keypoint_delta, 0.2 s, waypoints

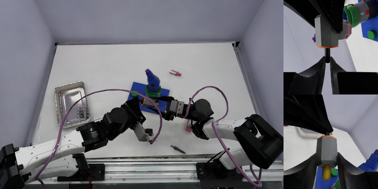R 43 753 389, -97 -17 16, 23 -49 84, 38. L -17 735 387, 63 36 69, -33 93 -18, 10. Camera 969, 0 87 50, 100 -1 0

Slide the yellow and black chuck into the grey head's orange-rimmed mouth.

R500500500509481533492518470 L506503500503489502496507498
